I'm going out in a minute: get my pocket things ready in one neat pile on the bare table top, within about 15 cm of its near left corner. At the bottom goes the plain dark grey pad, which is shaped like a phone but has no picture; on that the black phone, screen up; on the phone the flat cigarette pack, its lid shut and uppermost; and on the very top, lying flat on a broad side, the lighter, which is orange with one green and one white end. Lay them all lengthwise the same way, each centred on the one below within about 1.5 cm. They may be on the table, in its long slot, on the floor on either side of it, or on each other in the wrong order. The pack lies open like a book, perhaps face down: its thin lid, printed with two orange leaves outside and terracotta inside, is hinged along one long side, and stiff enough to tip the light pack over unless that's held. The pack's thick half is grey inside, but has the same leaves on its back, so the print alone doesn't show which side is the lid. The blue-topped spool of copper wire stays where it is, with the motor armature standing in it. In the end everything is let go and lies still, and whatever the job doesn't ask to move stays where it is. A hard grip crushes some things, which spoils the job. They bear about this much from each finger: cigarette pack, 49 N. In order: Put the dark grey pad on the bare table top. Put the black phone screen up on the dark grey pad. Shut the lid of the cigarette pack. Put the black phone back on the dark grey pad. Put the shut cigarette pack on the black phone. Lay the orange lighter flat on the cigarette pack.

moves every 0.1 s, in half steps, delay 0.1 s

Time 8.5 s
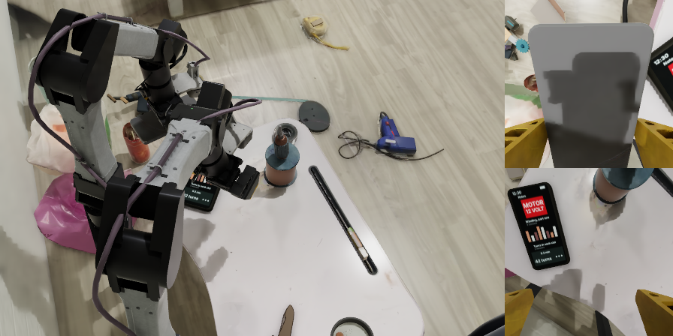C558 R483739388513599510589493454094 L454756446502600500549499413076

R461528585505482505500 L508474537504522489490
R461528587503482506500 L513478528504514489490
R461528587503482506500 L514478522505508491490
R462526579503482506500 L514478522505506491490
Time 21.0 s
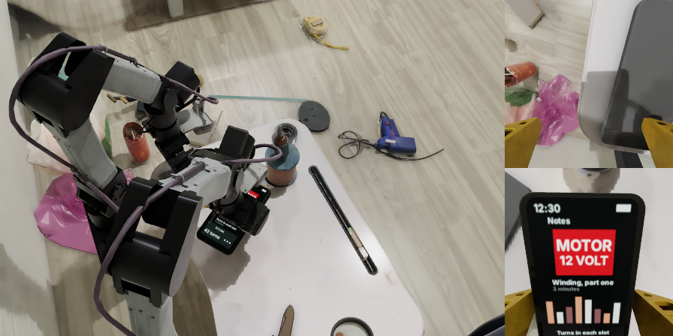C558 R487755381509598515585500447083 L457763427502600506556503417093

R453532550490546504490 L454480596522488499500
R459528551490548502490 L451484591518486501500
R462526555494550501490 L449486589516486501500
R465526558494550499490 L449486591518486501500
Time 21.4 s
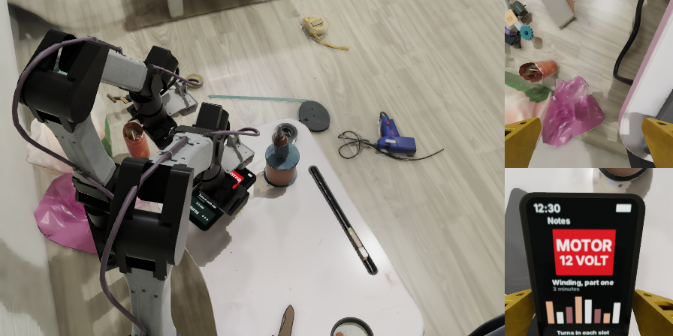C558 R478756393508599512573502432083 L448762439502599514565509425093

R464526556494550499490 L448484593518486501500
R464528556494548499490 L447484591516484501500
R466530552494546499490 L449482587514484502500
R470532543493542497490 L452480580514486502500
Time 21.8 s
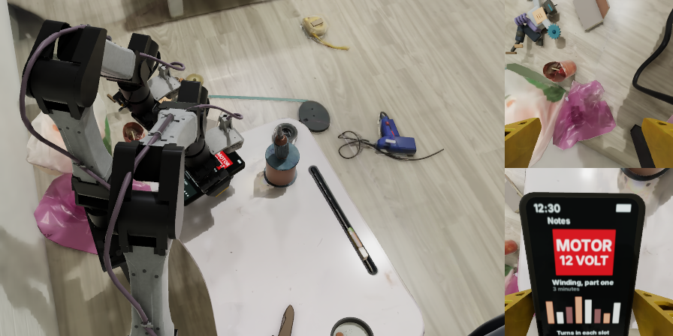C558 R470756406509599511558504418083 L440762451500598520573514433093

R478532530493536497490 L460480569512490502500
R490542512493526495490 L467480562512494502500
R498546500491518495490 L470480555510494500500
R503550491491512493490 L474482551510496500500
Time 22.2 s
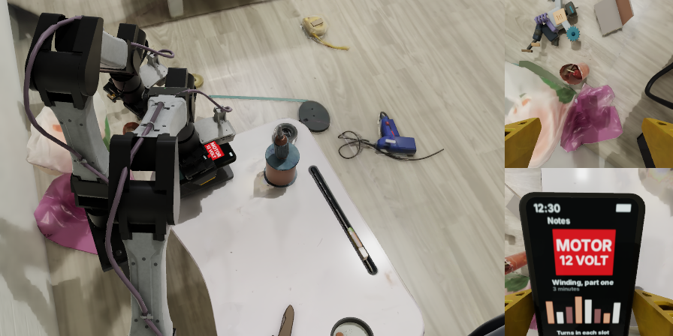C558 R467758412509599510546505412083 L435761458498597523577516439093

R503548491491510493490 L477482546510496500500
R503546491491508493490 L480484542508498501500
R501544492491506493490 L480482542508498501500
R501542494491504495490 L482482539508498501500
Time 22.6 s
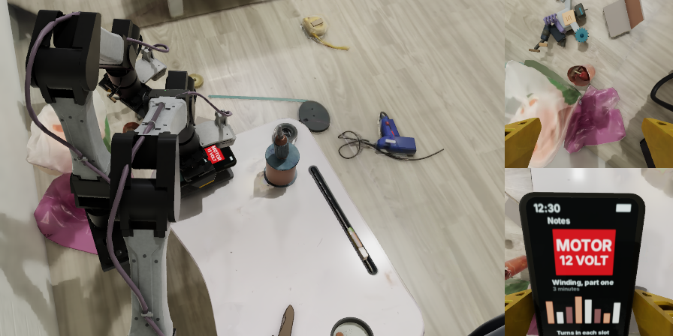C558 R467761412509599509543504410083 L432761462498597524579516441093

R501542492493504495490 L484482537508498501500
R503542491493502495490 L484484537508498501500
R502540488491502493490 L485484533508498501500
R501540482489502494490 L488484528508500501500
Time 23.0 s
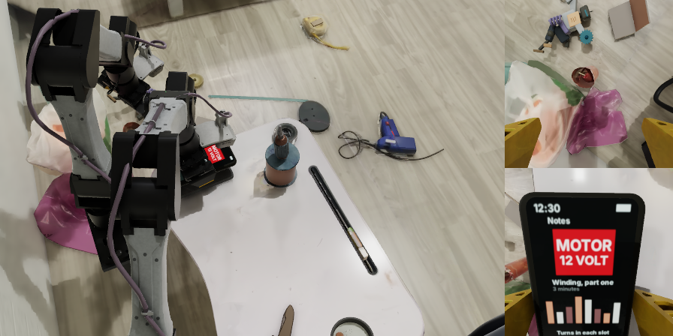C558 R467762413509599510543505410083 L431761463497597525580517443093

R501538482489502494490 L490484526508500501500
R501534482489502494490 L490484526506500501500
R501534484491502493490 L492484524506500501500
R503534483491502493490 L492484526506500501500
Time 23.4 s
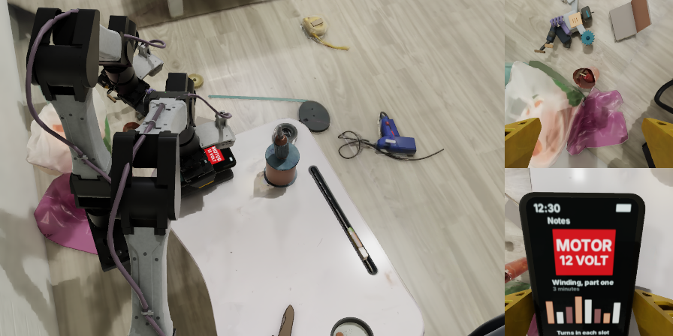C558 R467764413510599509542504410083 L431760464497597526580517443093

R501530484491500495490 L493488517
R502520486493500497490 L496492511
R502510490 L497498505
R503506491
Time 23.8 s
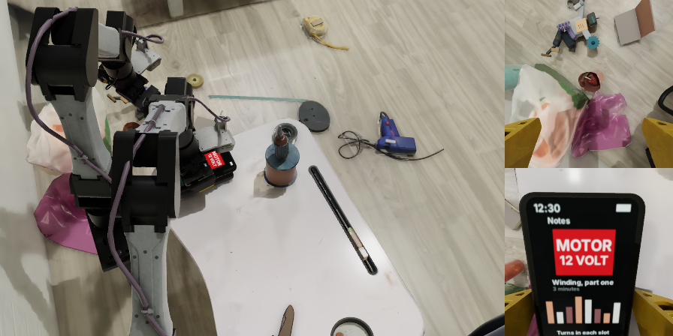C558 R467766412512599507542501409083 L430759467497596528580519443093

R501506492
R499506492
R499506494
R499502496
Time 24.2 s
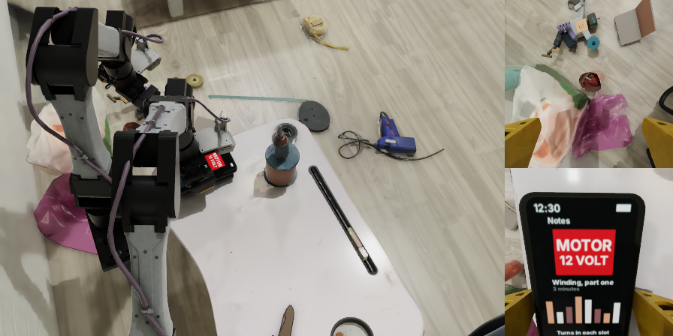C558 R467767411512599506542500409083 L430759467497596528580519443093

hold
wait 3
R493510497496500501490
R487522494494500501490
R487526492494500501490
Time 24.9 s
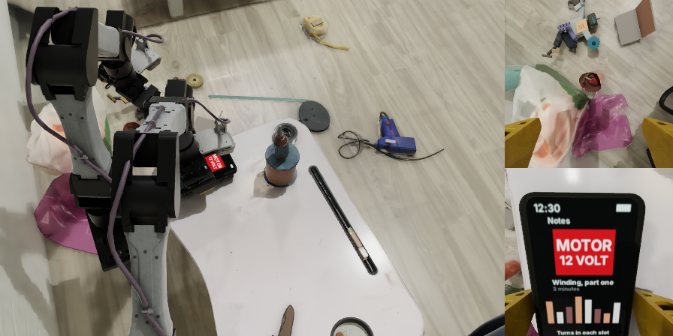C558 R466768411512599505542499409083 L430759467497596528580519443093

R491522493494500501490
R497510496496502501514
R497508496498502500511
R498508498498502500510
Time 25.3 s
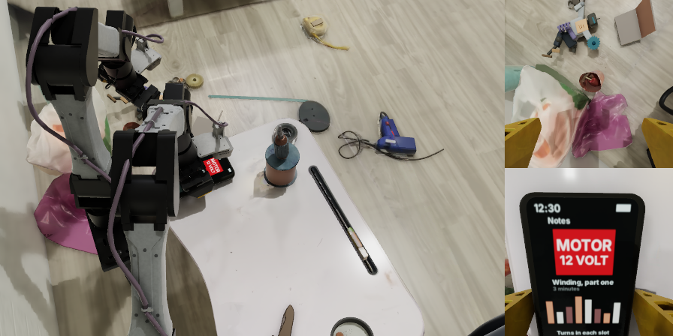C558 R466770410512599503542498409092 L430759467497596528580519443093

R497508496
R497508496
R497508496
R498482512504500499500
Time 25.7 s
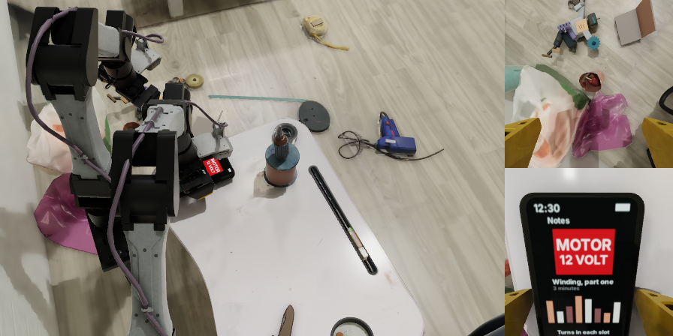C558 R465770410512599503542498409093 L430759467497596528580519443093

R500456526510500500500
R503434522510498500500 L521518507502498500460
R506416515510496498500 L543534516502494500460
R529418502513484494460 L560550523504490499472
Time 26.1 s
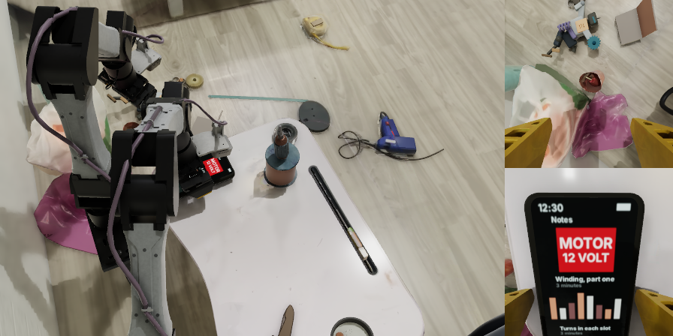C558 R465769409512599501542496409093 L431761468496596528580520444054

R550418496521472491460 L570552523504488499490
R569428477520460487464 L567548526506486499495
R588436468520454483463 L565546528506484499500
R568444479514462486463 L544528519506486499500
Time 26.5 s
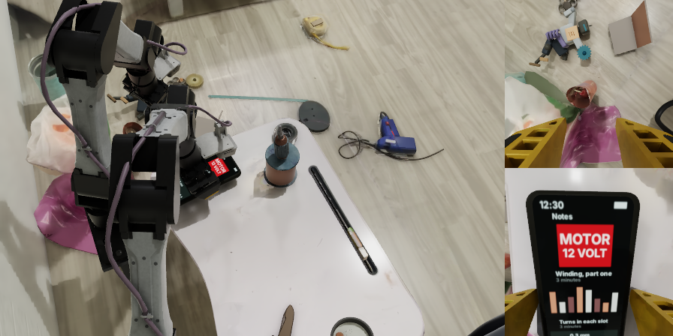C558 R472765404515598510554500416083 L442771472495596528582520446045

R563446478514458484490 L546530519506486499500
R565448478518454483490 L550534524508486501500
R548448482514462488490 L546528519506490499500
R560440481516460487490 L547534513504488499500
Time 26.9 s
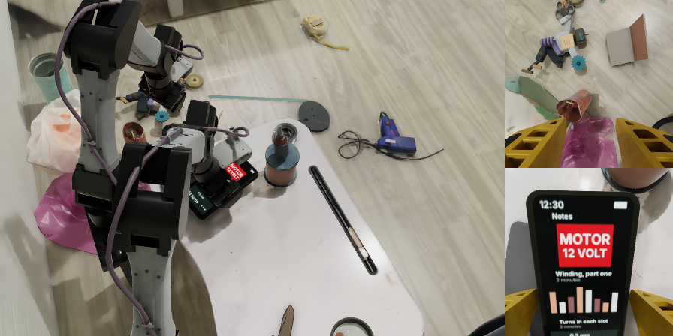C558 R482765397519597515568498427083 L449777475493595529584522450045

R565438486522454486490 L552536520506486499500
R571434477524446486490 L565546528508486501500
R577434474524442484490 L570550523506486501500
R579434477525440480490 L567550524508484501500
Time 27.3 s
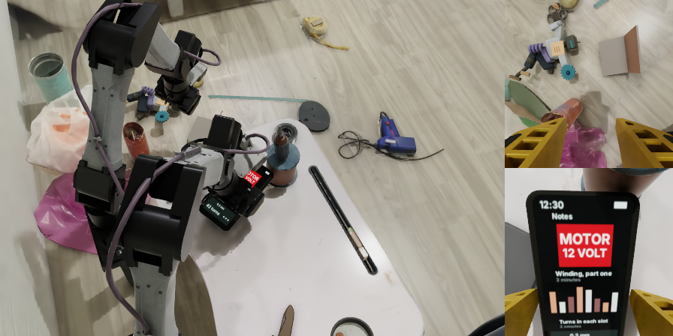C558 R491763391517595526582501442083 L457784478491595530586523454045

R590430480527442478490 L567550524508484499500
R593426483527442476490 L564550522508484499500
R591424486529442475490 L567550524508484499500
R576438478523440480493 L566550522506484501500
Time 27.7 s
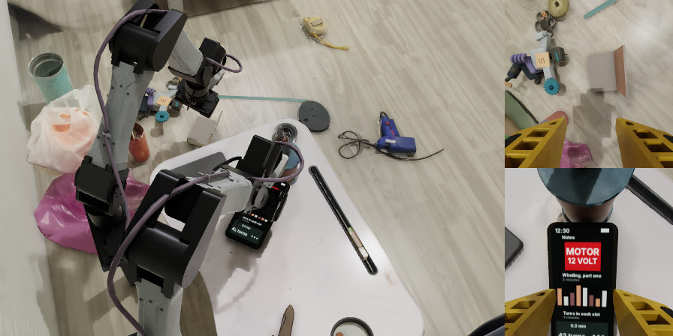C558 R508757386519590539592497461046 L468793483489594533588524459045

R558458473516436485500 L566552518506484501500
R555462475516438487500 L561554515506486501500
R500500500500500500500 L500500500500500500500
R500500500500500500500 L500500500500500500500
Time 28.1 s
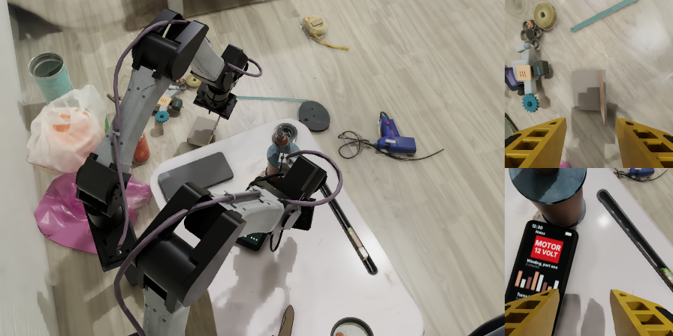C558 R519756378515589543597494478045 L477801487487593534590525463045

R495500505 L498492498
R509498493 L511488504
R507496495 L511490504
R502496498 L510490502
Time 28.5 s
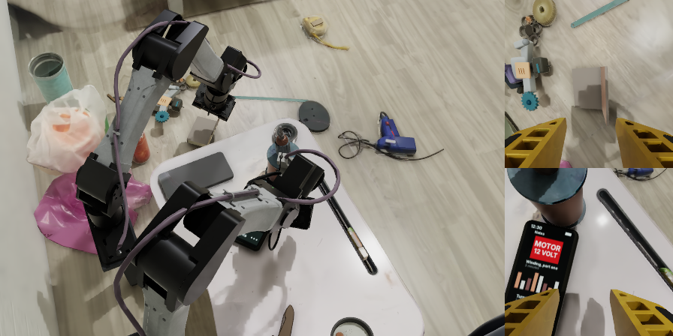C558 R517757379516589542597494477045 L475801487487593533590526464045

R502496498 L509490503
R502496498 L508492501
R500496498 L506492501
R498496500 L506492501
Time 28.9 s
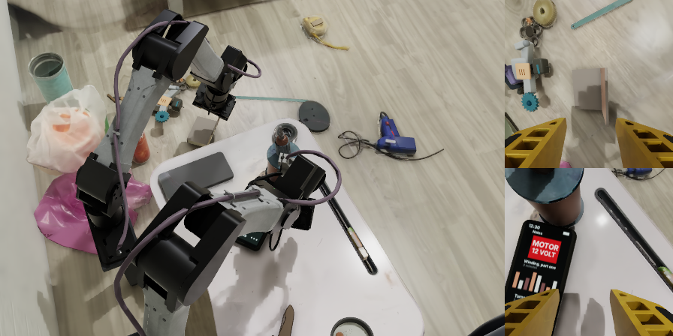C558 R518757379516589542597494476045 L475801487487593533590526464045

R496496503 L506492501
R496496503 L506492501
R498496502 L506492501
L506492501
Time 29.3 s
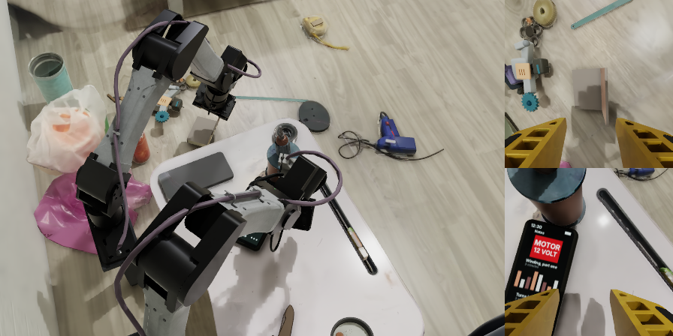C558 R518757379515589543597495477045 L475801487487593533590526464045

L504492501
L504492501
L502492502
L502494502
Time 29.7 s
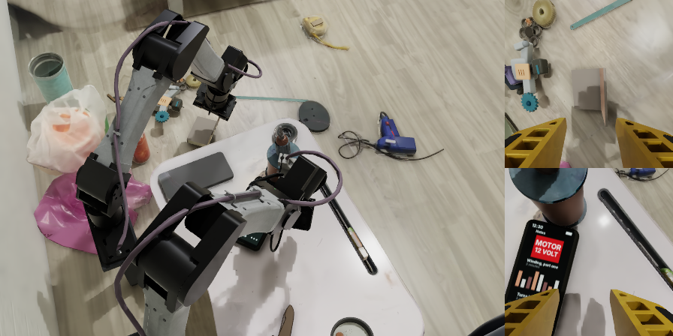C558 R517757379514589543597495478045 L475800487487593533590526463045

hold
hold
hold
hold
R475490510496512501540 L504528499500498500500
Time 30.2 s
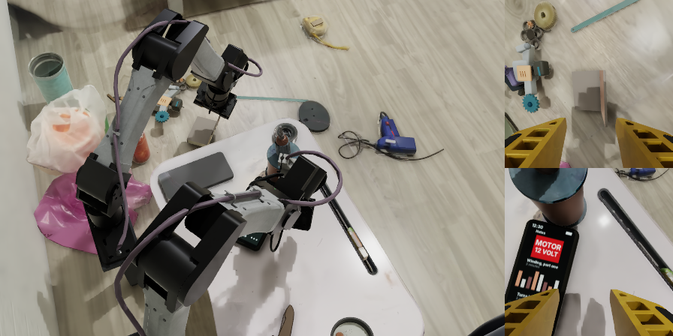C558 R517757379514589543597495478045 L476799487487593534590525464045

R450482520492522503540 L510554502500494500500
R432472529488532504528 L517578503500492500500
R431462537490540504510 L514604500498490502500
R455472537496542499505 L493612491497490505500
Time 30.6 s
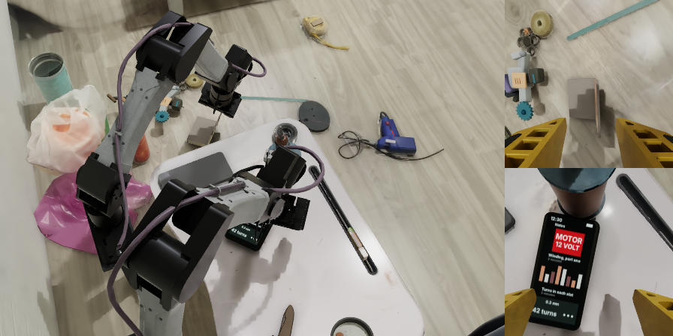C558 R504757381511594533596499471093 L480804490489593536590524465045

R477482536501540494500 L478604491497492507500
R496502523501532494500 L471588496497492507500
R506518515501522494500 L470578501499494504500
R512516512501514494500 L470566503499494504500
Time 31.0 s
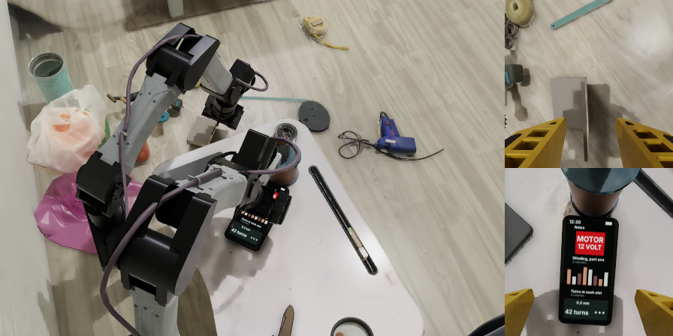C558 R500756385516594531591498459093 L480814489489593535591524465045

R505518505499510496500 L469558497497494507500
R503514504497506496500 L469550497497494507495
R501512504498506498500 L471544496497494507495
R500514502 L471540494497494507489
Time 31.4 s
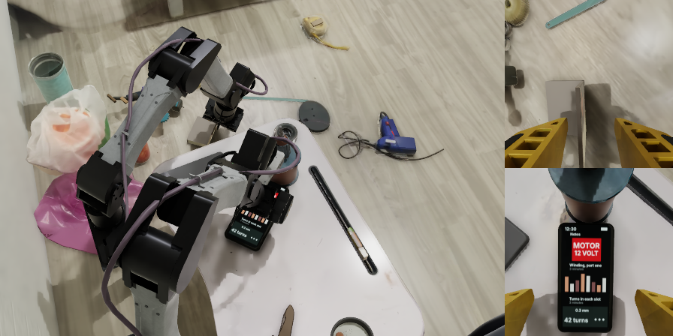C558 R501756385518593531590498457093 L480817489489593535591524466040

R500512502 L471540494497494507489
R500508502 L469540493497494507489
R501502504 L469540493497494507489
R503500504 L472536490497496505489
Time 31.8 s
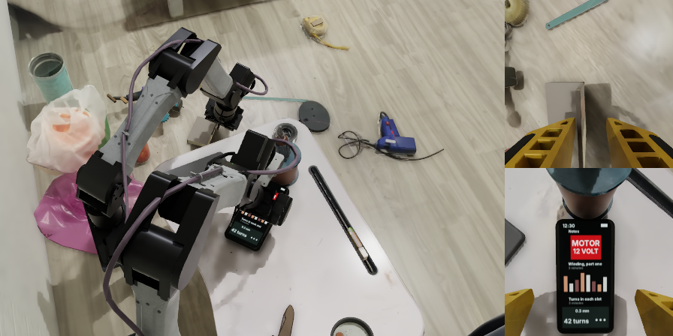C558 R501758385518594529589497455093 L479819489488593535591525466022

L481524493499498504489
L494508499500498502491
L501500504502500500494
L503498504
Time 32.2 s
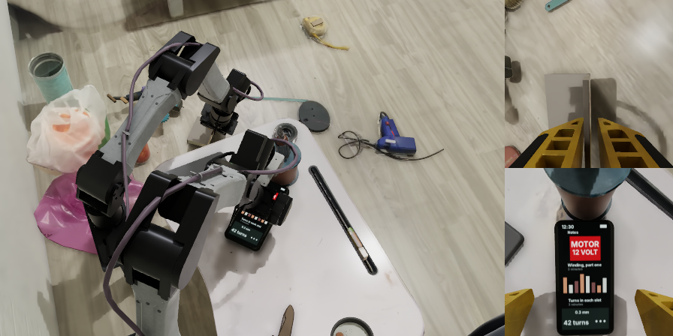C558 R501758385519594529589496455093 L476822489485593534591526467008

hold
hold
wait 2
L500500498494500485500
L498498498489500471500
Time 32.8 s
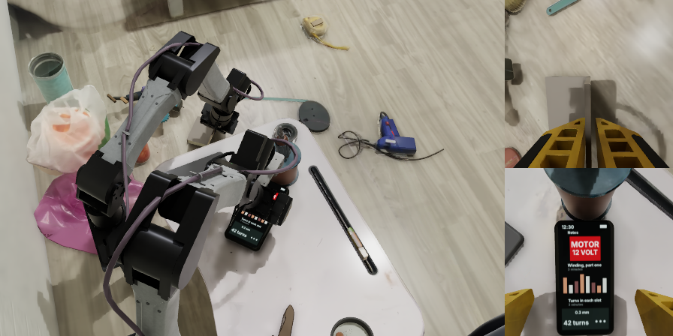C558 R501758385519594529589496455093 L477822489487593535591525468007

L495498495484502460500
L496496488478504453500
L511486494480508449500
L522476499483510446500
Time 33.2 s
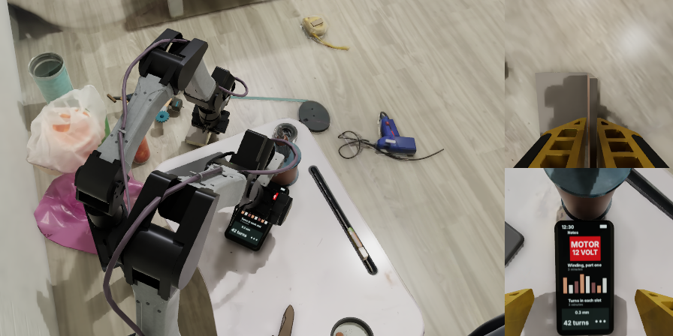C558 R501758385519594529589496455093 L471825489503596527596505471007

L528472500485512444500
L528472498485512442500
L528472498485512442500
L526476496485512442500
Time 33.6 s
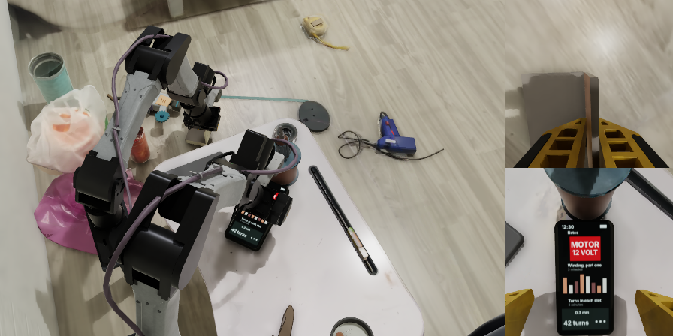C558 R501758385519594529589496455093 L470825490526594520594480472007

L527480494485512442500
L527488494485512442500
L527496490483512442500
L524500482481514442500
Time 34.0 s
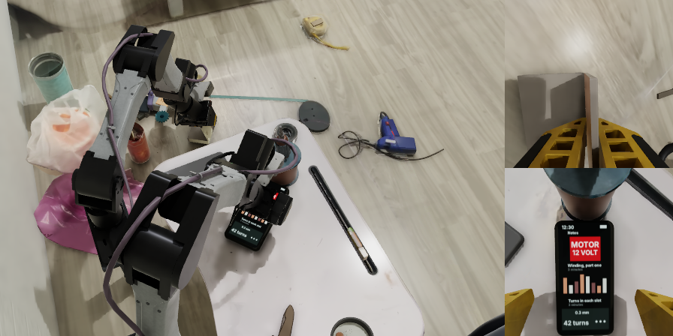C558 R501758385519594529589496455093 L469825492549586514586455474007

L524498482482512440500
L524494484484512440500
L526488484489510453500
L524482486495510468500
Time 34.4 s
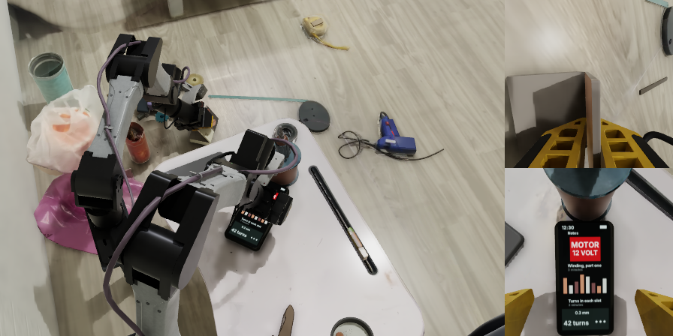C558 R501758385519594529589496455093 L469828492568573507573435479007

L524480488497510480500
L521482493499508484500
L519484493500508486500
L517488491500508488500
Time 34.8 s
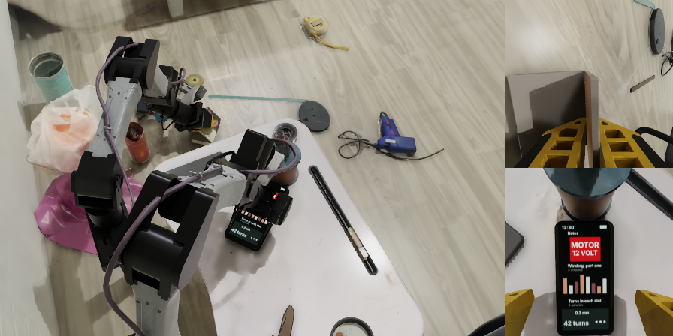C558 R501758385519594529589496455093 L470827491572570506569431479007

L513490492501506492500
L507494495499504494500
L503498495
hold
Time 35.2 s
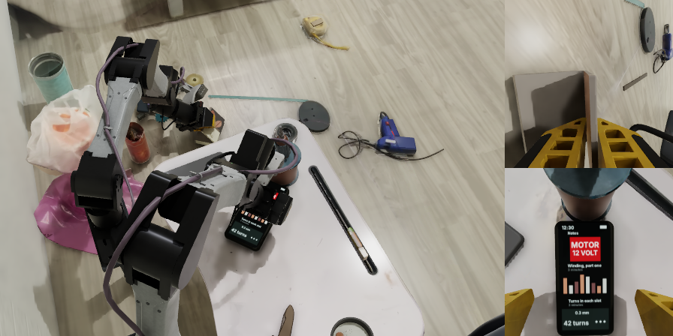C558 R501758385519594530589496455093 L471826491575567504566428477007

hold
hold
hold
R501528504498498502500 L498502500500500502540
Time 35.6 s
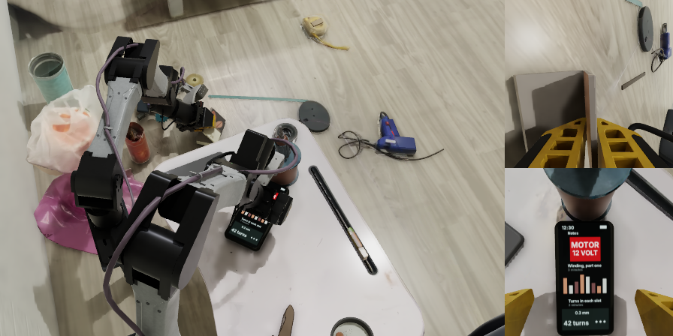C558 R501758385519594530589496455093 L471826491575566504565428477007

R503554506497498505500 L498502500500500502540
R500564500495498505500 L492498503505498517525
R495558493495496505500 L485496506511496533507
R495530493 L477492510515494546500
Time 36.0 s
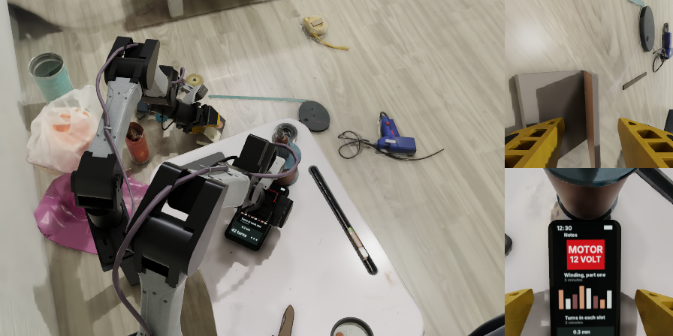C558 R502766388518594529589496455093 L470828489572569504568430477052

R494518489 L477476522521494553500
R494512485 L473472533523494559500
R494512485 L468470539526492561500
R494512485 L464482542528494560500
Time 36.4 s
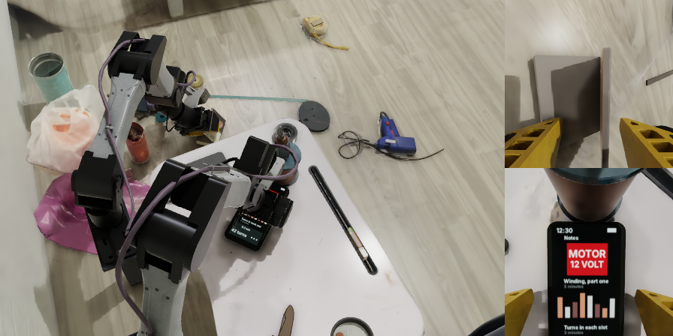C558 R502767388518594530590497456093 L468828488553585509583451474052

R494512485 L460494541528494560500
R496516485 L459504537525494557500
R496522485 L459510533523494555500
R496524488 L462514528520496548500
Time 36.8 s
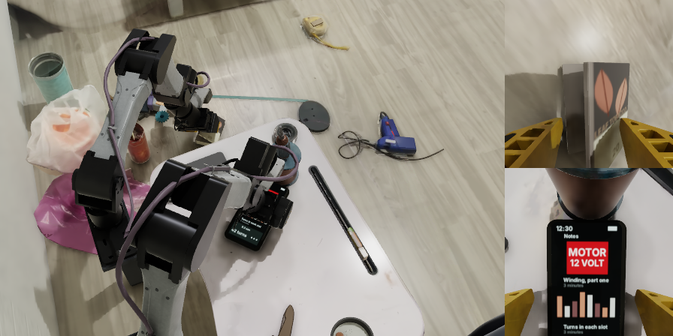C558 R502768387518594530590497456093 L465830491530594517593476471052

R494524491 L468518527519496542500
R494524491 L475514520515496530500
R494524491 L479510509509496521500
R494520489 L483508507507496517500
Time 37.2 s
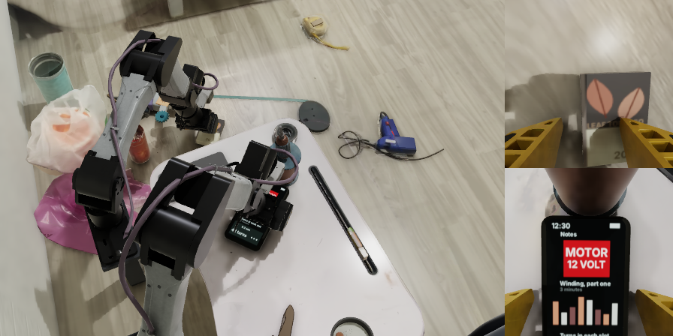C558 R502771387517594530590497456093 L464831493520595522594487470052

R494514489 L483508505506496515500
R494508491 L483508505506496515500
R497506492 L482508501504496514500
R497506492 L483488497502496512500
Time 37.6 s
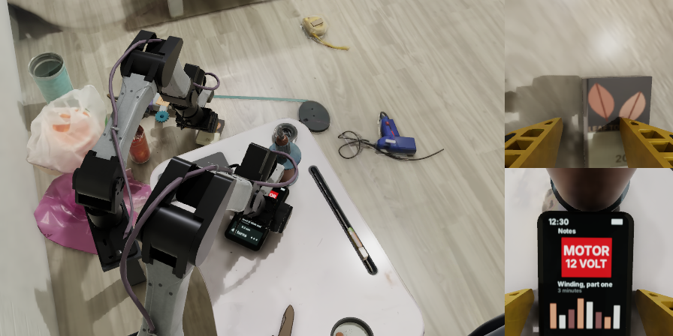C558 R502772387517594529590497456093 L464830494518595524595490469052

R497506492 L487466494500496512500
R497504496 L500458488488498516540
L516450485479498520540
R500500500500500500460 L543438503476498516520
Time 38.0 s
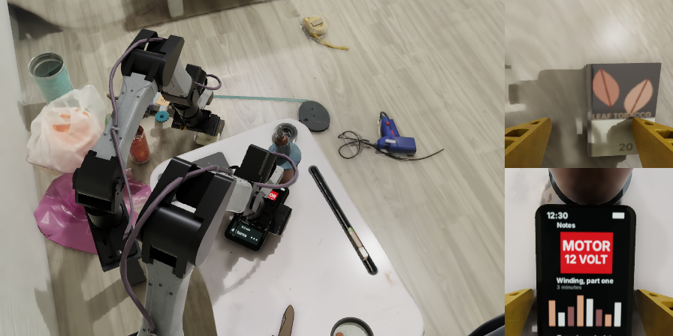C558 R501772386517594528590497456093 L462831489509599513595495470092

R500500500500500500460 L565428524482498513500
R500500500500500500460 L553440542497496505500
R500500500500500500460 L530466536506494501500
R489478481500500500460 L502492510500492502500
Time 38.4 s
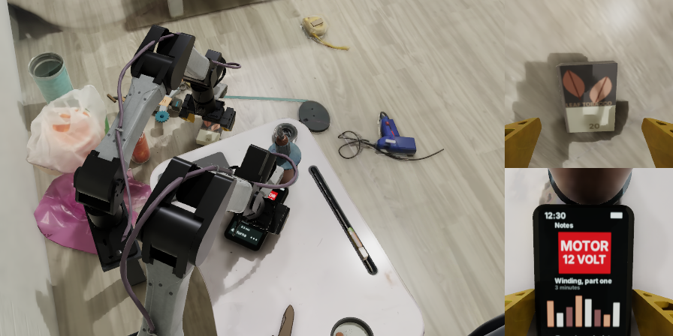C558 R501772386517594528590497456083 L471823492505600506595497468093

R480458463 L494500499498492502500
R482456462 L496498503500492500500
R483442472506502497490 L498496502500494500500
R487434482509504494490 L498494502500494500500
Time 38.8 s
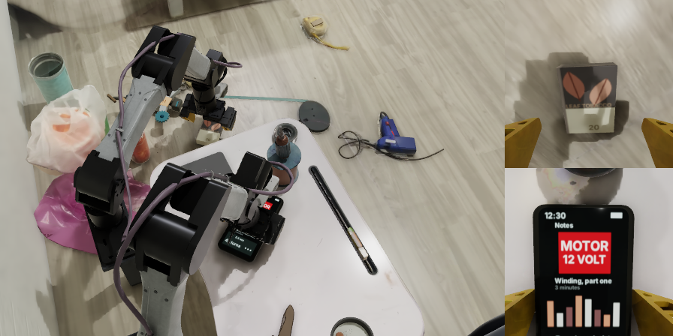C558 R498771378515596524590497457083 L470824492504600505595498468093

R491438491509504494490 L498494502500494500500
R487442508511518494490 L498494502500494500500
R480450517511530494490 L498494502
R476454514509532494490 L498494502
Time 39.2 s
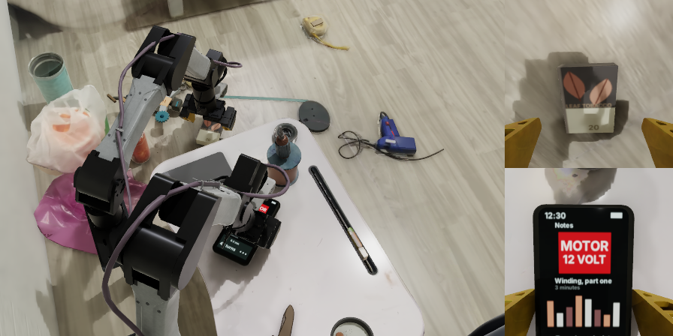C558 R494767376515596524588498453083 L470824492504600505595498470093

R484454515509534494490 L499494504
R494454515509534493490 L498496502
R497454517511532492490 L500494502
R497450523513530490490 L500496502
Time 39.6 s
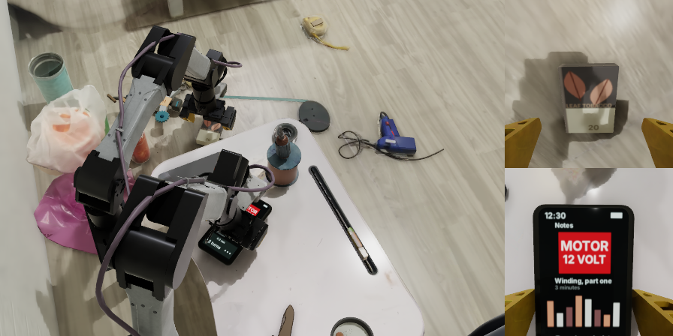C558 R489767375517597519582497443083 L470824492503600505596498471093

R500448526513528490490 L500496502
R502448528515526490490 L500496502
R508446535517522489490 L500496502
R512446539517518489490 L500496502
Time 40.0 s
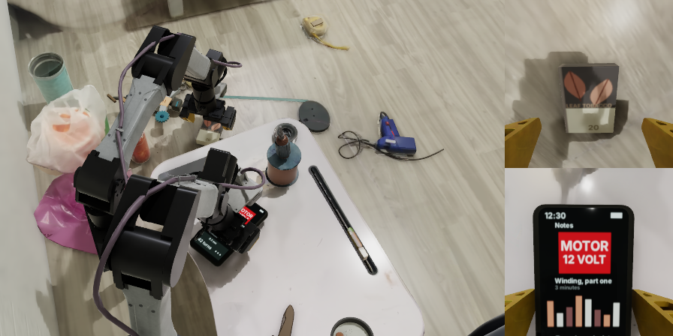C558 R486767374519597516576496435083 L470824492503600505596498471093

R514446538517514489490 L500496502
R516446538517510489490 L500496502
R514448536515508490490 L500496502
R514448536515506490490 L500496502
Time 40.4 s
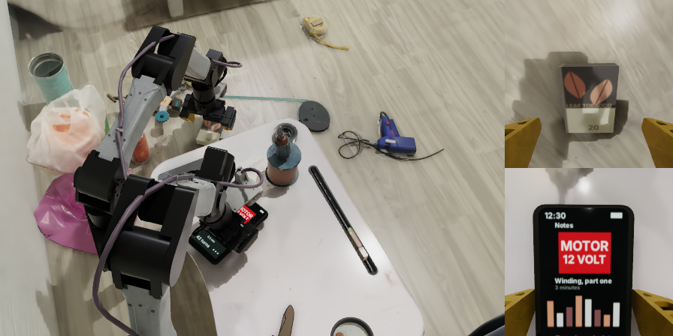C558 R486766375520597516573496432083 L470824492503600505596498471093

R514448536515506490490 L500496502
R513454532515504490490 L500496502
R509470519509504493490 L500496502
R505488505 L500496502
